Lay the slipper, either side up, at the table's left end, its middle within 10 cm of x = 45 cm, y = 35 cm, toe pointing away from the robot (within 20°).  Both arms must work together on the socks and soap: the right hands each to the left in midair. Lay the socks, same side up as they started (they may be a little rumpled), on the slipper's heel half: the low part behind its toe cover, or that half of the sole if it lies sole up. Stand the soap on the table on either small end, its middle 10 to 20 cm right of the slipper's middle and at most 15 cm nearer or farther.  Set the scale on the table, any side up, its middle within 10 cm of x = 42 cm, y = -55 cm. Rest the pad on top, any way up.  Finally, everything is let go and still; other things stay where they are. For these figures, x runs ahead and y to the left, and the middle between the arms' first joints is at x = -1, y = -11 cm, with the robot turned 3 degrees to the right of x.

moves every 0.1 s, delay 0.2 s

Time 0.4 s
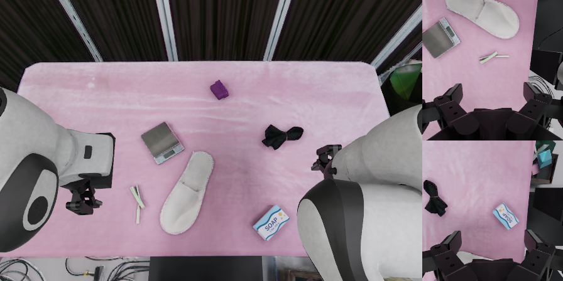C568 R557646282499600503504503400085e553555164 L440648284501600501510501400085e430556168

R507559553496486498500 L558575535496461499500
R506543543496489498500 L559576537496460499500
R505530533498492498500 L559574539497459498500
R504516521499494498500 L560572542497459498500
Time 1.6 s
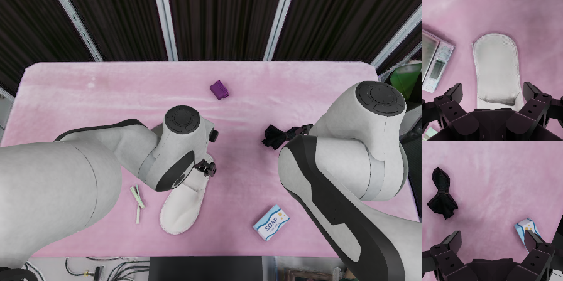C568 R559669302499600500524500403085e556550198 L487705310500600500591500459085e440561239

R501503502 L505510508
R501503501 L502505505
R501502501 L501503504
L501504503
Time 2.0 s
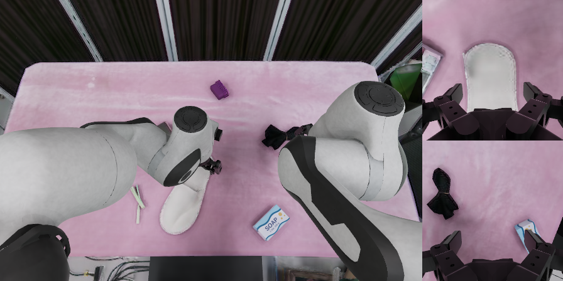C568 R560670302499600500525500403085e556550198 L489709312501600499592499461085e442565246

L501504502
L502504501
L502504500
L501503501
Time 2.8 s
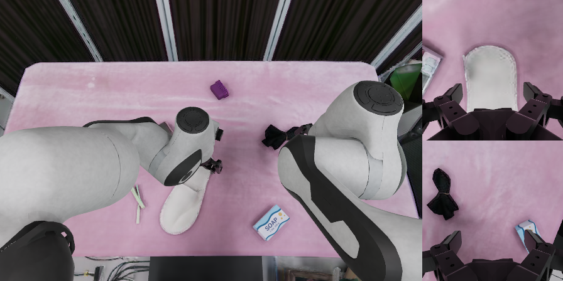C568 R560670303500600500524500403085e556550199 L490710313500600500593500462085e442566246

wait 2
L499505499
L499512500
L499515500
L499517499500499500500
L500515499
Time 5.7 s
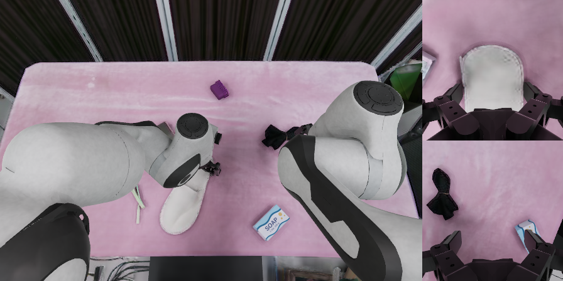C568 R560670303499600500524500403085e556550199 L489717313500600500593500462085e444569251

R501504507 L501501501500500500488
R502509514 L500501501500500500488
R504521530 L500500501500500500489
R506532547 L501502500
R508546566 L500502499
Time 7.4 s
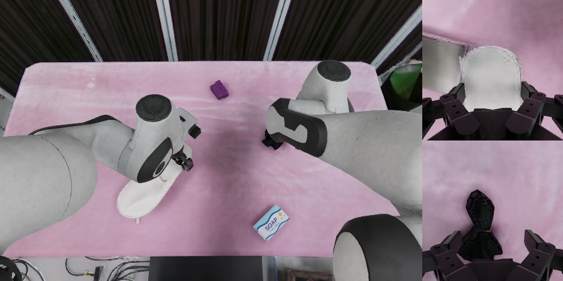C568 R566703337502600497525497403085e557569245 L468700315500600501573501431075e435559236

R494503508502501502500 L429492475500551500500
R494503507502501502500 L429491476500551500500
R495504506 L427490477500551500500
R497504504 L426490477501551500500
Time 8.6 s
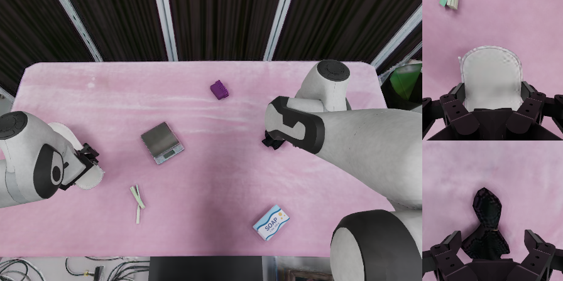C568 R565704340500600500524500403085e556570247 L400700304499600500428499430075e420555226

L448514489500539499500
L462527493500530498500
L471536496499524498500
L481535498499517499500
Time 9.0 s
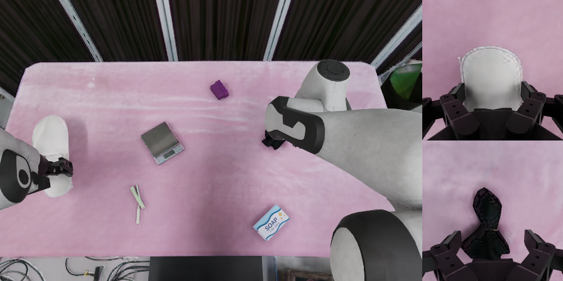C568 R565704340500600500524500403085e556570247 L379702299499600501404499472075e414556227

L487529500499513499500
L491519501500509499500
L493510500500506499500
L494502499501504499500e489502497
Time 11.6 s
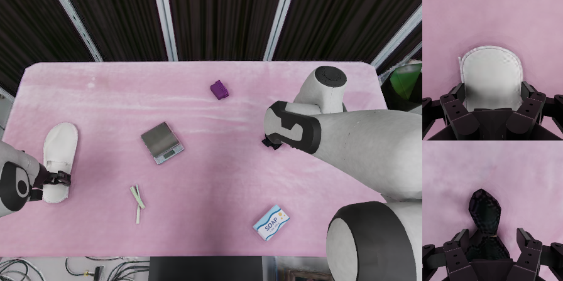C568 R566710339500600499524499403065e557572249 L374715298500600500401500489075e402563234

R500510512 L498504502
R500509512 L499493503
R500509511 L499480503
R500509511500500501460 L499472503
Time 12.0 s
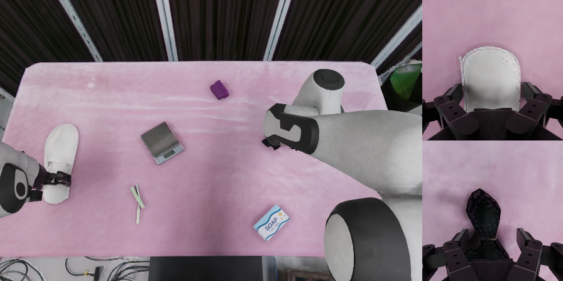C568 R566711339500600499524499403065e557573250 L373715297500600500401500488085e401563234

R500509511500500500460 L498465500
R500509510500500500460 L504466498499495501500
R499508507500500500460 L511470498498491502500
R499506503499500500464 L524471499497480505500
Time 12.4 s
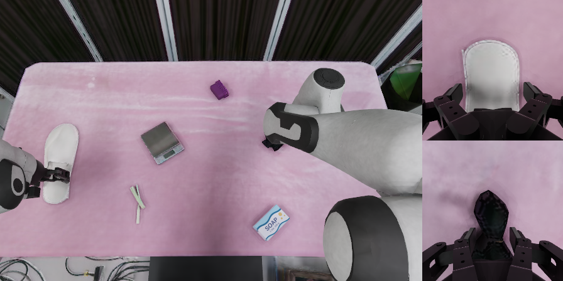C568 R566712340500600500524500403041e557574251 L373711300500600501401500487085e403561232

R499505501499500500463 L537471500496471507500
R498495499499500501463 L549467501495463509500
R498486498 L554462501493458511500
R487471494498501504490 L553459500492456512500
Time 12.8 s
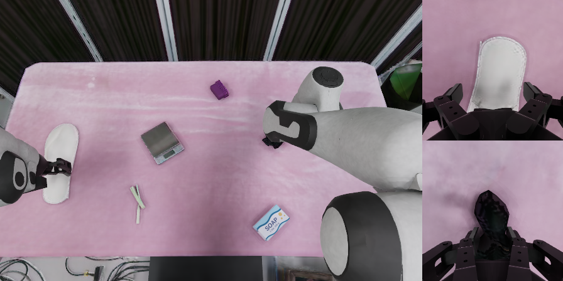C568 R566712342500600500524500403036e557575252 L381705303495600498408495462085e410558229

R475456489497502507490 L551457500491454512500
R451449480496504513490 L548458503490454511500
R432448470495505519472 L548459506489453509500
R420450462495506522475 L550461508488453506500
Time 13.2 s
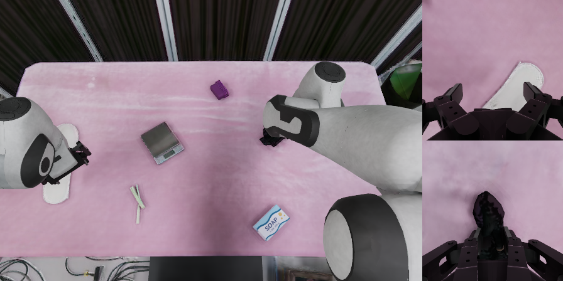C568 R562708343496600500522501402026e557574250 L396697304489599487432483428085e419555227

R418453456494506522475 L553463510488452504500
R421455452494506522475 L555465510487452501500
R423456451495506522490 L557468512487452499500
R425457452496506522490 L559471513486452497500
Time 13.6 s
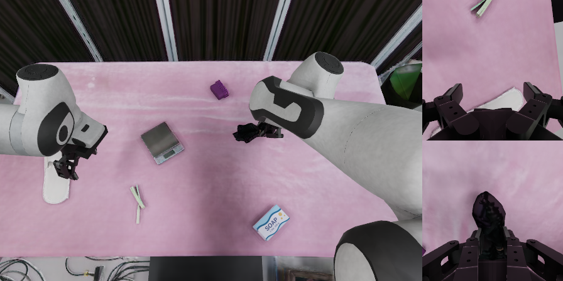C568 R537697339472596497514501401025e556568244 L410686306490595471477470407085e423555227

R426458452496506522490 L560472514486452495500
R430460453497506520490 L561472514486453493500
R434462454497505519490 L561471514486453491500
R446467457498504516490 L562469513487453490500
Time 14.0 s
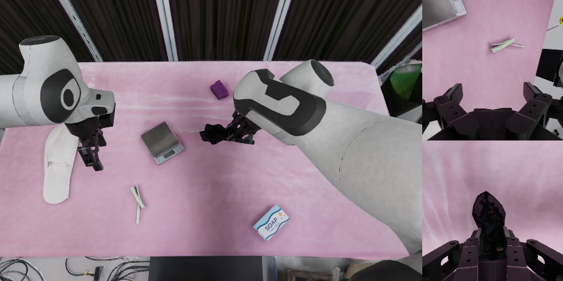C568 R508685330445583498505501400025e554563237 L427676309512591460530458414085e423556231

R456471461498503513490 L562467513488453489500
R471477467499502509490 L562465512490454488500
R482482471499501506490 L561464510491454487500
R493487476 L559462508493455487500
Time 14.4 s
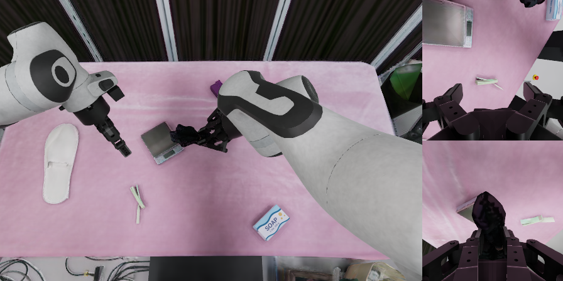C568 R490678324431572501499500400024e552560233 L444669315540584463563446444085e423557232

R500490478 L557462506495455489500
R503491480 L550465501498461491500
R504491480 L544469496499466492500
R504491480 L534475492501474495500
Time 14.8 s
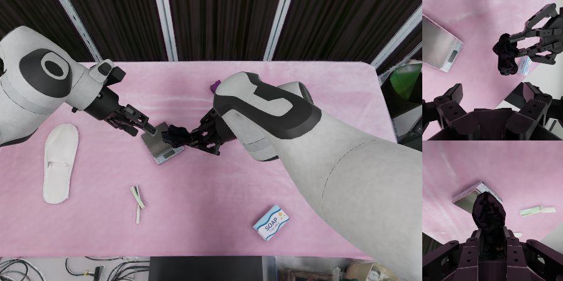C568 R487677323429570501498500400024e551560231 L460660321564574482572433482085e425555227

R504491480 L526480491501481496500
R504491483 L517486491501488498500
R504492488 L512489492502494498500
R503493493 L509491494502497499500
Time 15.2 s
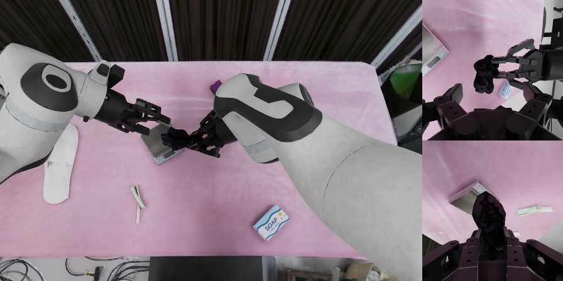C568 R487676320429570500499499400024e551559230 L467656321570572495572430498085e430552220

R502496498 L509491495502498498500
L509491495502499498500
R500502503 L509491495
R499503504 L508492494
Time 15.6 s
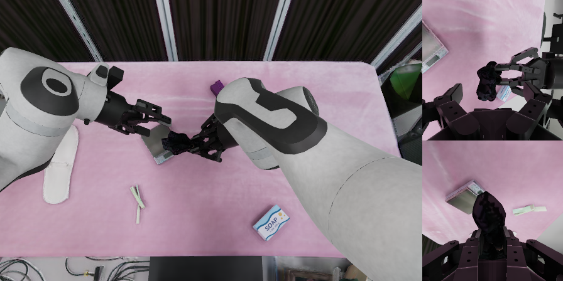C568 R488674317429571500500500400024e550557226 L468655321570572497572430500085e431552218

R499503503 L506494494
R498503503 L502496496
R498503503 L500498498
R498503503
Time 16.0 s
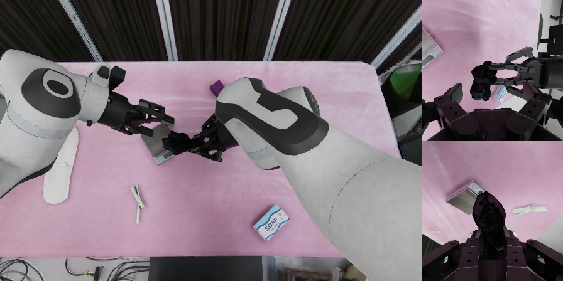C568 R488674317430571501499500400024e550557226 L470653320571571499571429500085e432551216

R498503503 L498502501
R498502503 L499502502
R498501504 L500502502
R498500504 L501502502
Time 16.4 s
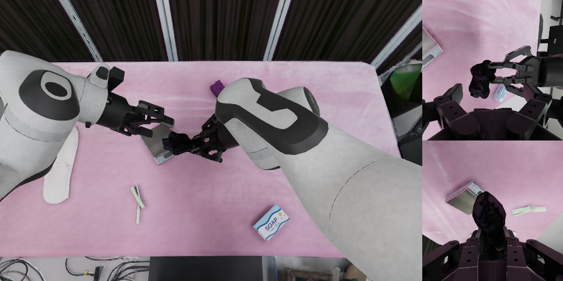C568 R488674317429571500499500400024e550557226 L470653319570571499571430500085e433551214

R498499504 L502501502
R499499503 L502501502
L501501502
L501502502
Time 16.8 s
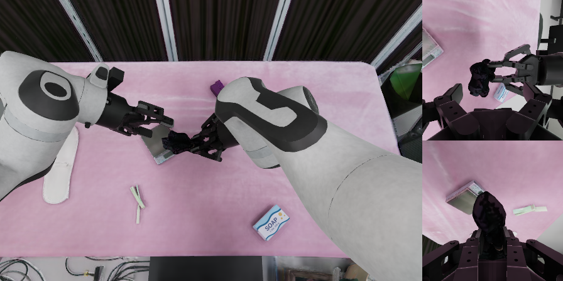C568 R488674318429571500499500400024e551557227 L470653319570571499571430499085e432551214

L500502502
L500501502
L500501502
L500500502
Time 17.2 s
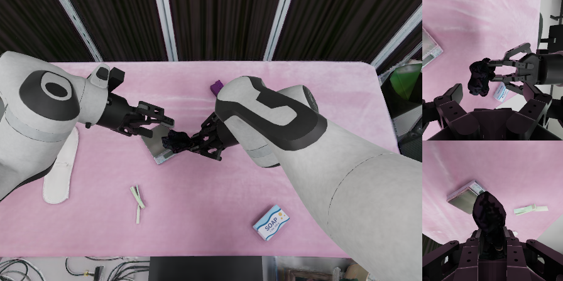C568 R488674318429570500499500400024e551557227 L470653319571571499571429499085e432551214

L500499503
L500498503
L508506503
L515514502
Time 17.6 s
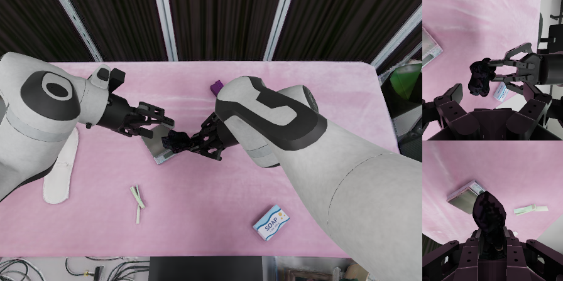C568 R488674318429570500499500400024e551557227 L470654319571571499571429499085e432551215

L525525501
L533534500
L531533498
L525530496
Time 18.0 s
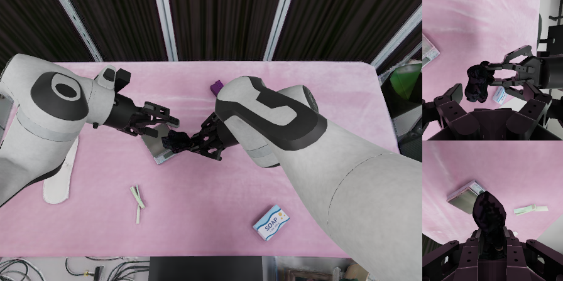C568 R488674318429570500499500400024e551557227 L474657320571570499570429499085e432552217

R497500497 L519520495
R493499496 L516513494
R493499495 L515507493499500500460
R493499496 L514503493500500500460
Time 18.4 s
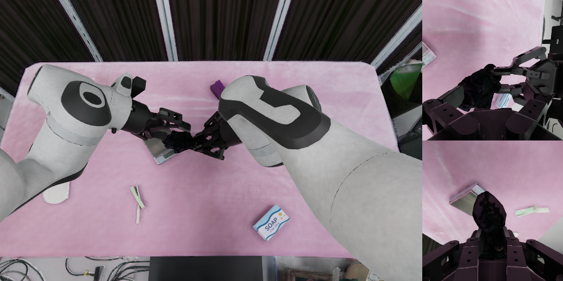C568 R490675319429571501498500400024e551557227 L479665321571571500571429499085e431553223

R495499496 L514500493500500500460
R495499497 L514500493500501500460
R494498497 L515500491499501499460
R494496499 L515500491499501499460
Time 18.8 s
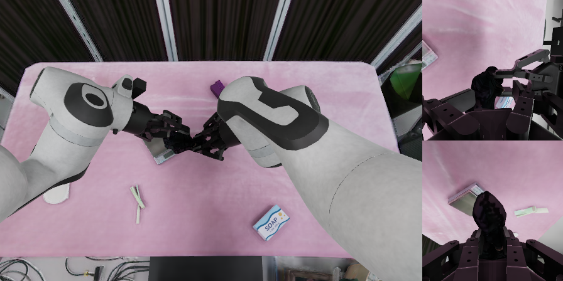C568 R489675318430571501499500400024e551557227 L478666322570571500571430500050e431553224

R496496501 L514500491499501500470
R497495503 L512501491499502500484
R497494504 L511501491
R497494504 L511500491
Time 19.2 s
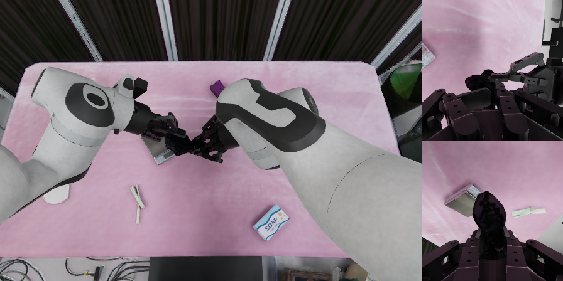C568 R489676317430571500500499400024e551557227 L479666322571571501571429500004e431553224

R497494504 L512500490
R497494503 L512500490
R497494504 L512500490
R497494503 L512500490
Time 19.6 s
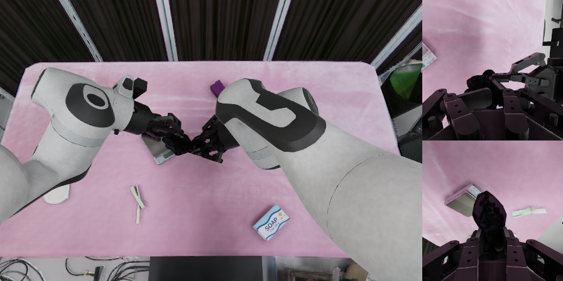C568 R489676317430571500500499400024e551557227 L479666322571571501571429500002e431553224

R497494504 L512500490
R497494504 L512500490
R497494503 L512500490
R497494503501500501540 L512500490
R497494503501500501540 L512500490
R497494503501500501540 L512500490
R500495504501501500540 L509500492
R513490505500502500537 L494493494
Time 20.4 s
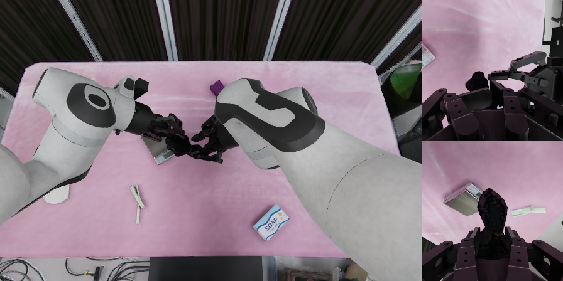C568 R487675317429571499501499400042e550557227 L481666321571571500571429499002e431553224

R523485504500502500524 L480487497
R542486492500498494510 L457486493500506501499
R558488479500493488500 L437486488501513501499
R573504459501485479500 L415494480502525502499
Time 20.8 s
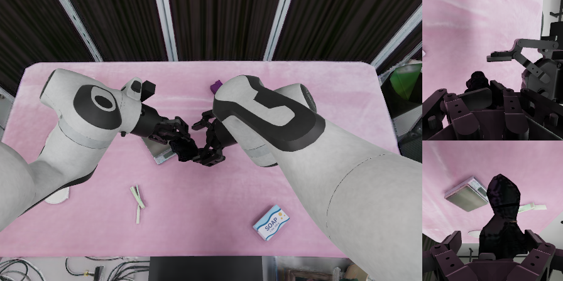C568 R487673318429570499502500400085e551557226 L483666319572570497570428498002e431553223

R580518442503480473500 L401502476502533502499
R582530430505477469500 L396510474501537502499
R582535424507475468500 L396517475500540501499
R583536424511473468500 L399521477500541500499
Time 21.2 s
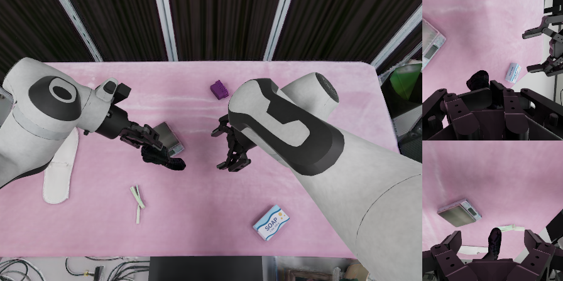C568 R505674310444582490519501402085e551554219 L462664311568571480568429480002e427554224

R584536426515473468500 L400523478499542499499
R581538431517474472500 L399523477499542500499
R575540434518476475500 L397521476499541500499
R562542445515481481500 L396519476499541501499
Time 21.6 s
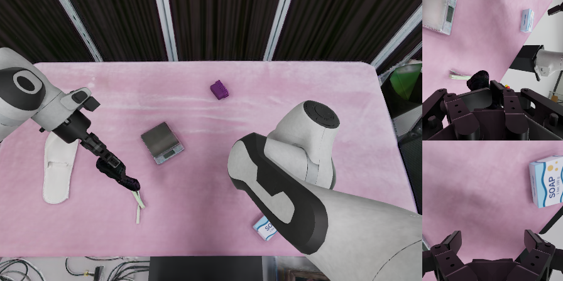C568 R526685290476596486546498411085e550551207 L433670301553571454553430453002e418557232

R551543454511486486500 L395517474499541501499
R538536468507491491500 L399516475499539501499
R528529480505494494500 L403515475499537501499
R518519490503497496500 L417518478499530501499e491507508
